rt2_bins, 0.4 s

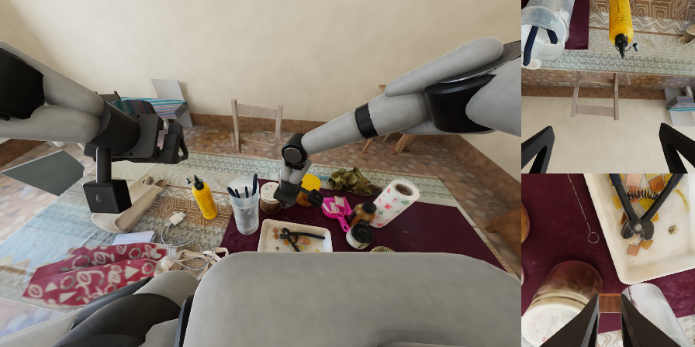R 394 -29 147, -2 1 -100, -89 45 2, 17. L 314 254 443, 55 -5 -84, 5 100 -3, 89. Base. Camera 63 59 649, 69 0 -72, 1 -100 0

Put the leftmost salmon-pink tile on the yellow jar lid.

0 157 107 147 127 127 69 217 128 128 128 128 128 128 2 128 128 128
